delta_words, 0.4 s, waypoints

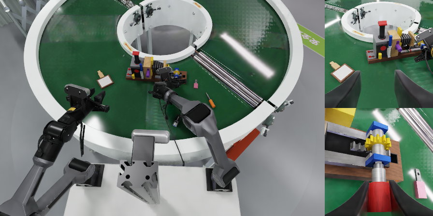R 77 868 627, 40 63 67, 88 -47 -8, 24. L -247 639 408, 29 38 88, 95 -1 -31, 40. Camera 921, 1 88 47, 100 -1 0

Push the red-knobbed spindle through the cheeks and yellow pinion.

R up 2 away 8 tipaway 0 close 2 L right 0 open 1
